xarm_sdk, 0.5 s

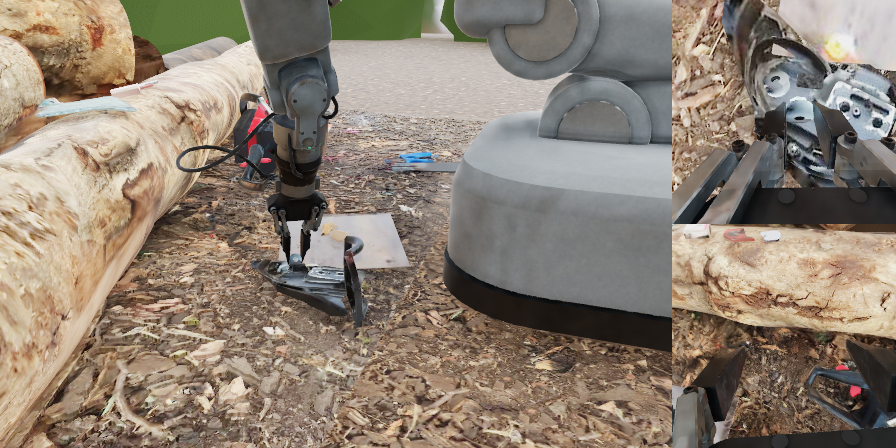R 494 -232 382, 63 44 -64, 57 -82 1, 79. L 281 211 60, 14 -19 -97, -82 -57 0, 20. Camera -86 1045 444, 31 -89 -34, -94 -33 0
right.set_servo_cartesian([494.3, -231.9, 382.1, 179.4, -50.1, 35.4])
right.set_gripper_position(658)
left.set_servo_cartesian([280.9, 210.5, 59.7, -179.7, -13.3, -55.1])
left.set_gripper_position(170)

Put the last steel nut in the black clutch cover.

right.set_servo_cartesian([494.2, -231.9, 382.0, 179.4, -50.0, 35.3])
right.set_gripper_position(660)
left.set_servo_cartesian([279.2, 212.7, 45.3, -179.6, -13.1, -55.1])
left.set_gripper_position(295)
